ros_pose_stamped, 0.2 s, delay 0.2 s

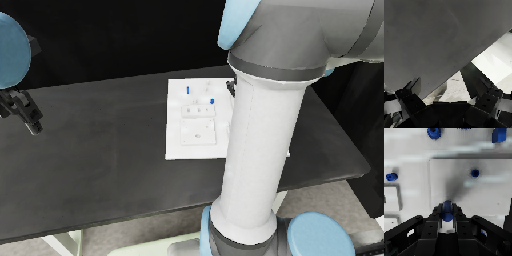R 522 -317 60, -1 0 -100, -19 -98 0, 14. L 324 251 303, 0 1 -100, -67 -74 -1, 85. Camera -111 2 703, 65 -14 -75, -22 -98 0
right_pose: {position: {x: 0.5225, y: -0.3172, z: 0.0598}, orientation: {x: 0.995, y: -0.095, z: -0.005, w: 0.000}}
right_gripper: {position: 0.0145}
left_pose: {position: {x: 0.3242, y: 0.2512, z: 0.3027}, orientation: {x: -0.934, y: 0.358, z: 0.001, w: 0.003}}
left_gripper: {position: 0.0849}

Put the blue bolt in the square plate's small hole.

right_pose: {position: {x: 0.5189, y: -0.3079, z: 0.0826}, orientation: {x: 0.995, y: -0.095, z: -0.003, w: 0.001}}
right_gripper: {position: 0.0000}
left_pose: {position: {x: 0.3241, y: 0.2512, z: 0.3026}, orientation: {x: -0.934, y: 0.358, z: 0.001, w: 0.003}}
